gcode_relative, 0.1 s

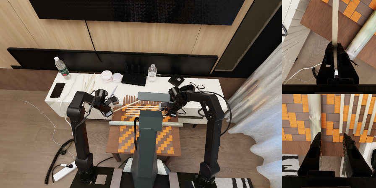R 338 -127 123, -2 38 -93, 100 5 0, 29. L 340 255 85, 21 -31 -93, -84 -54 -1, 7. Camera -147 26 1049, 56 3 -83, 6 -100 1

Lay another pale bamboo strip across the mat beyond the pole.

T1 G91 G1 X0.0 Y0.0 Z0.0 A0.0 B0.0 C0.0 S29.9
T2 G91 G1 X-2.4 Y-19.5 Z0.0 A0.0 B0.0 C-5.3 S0.0
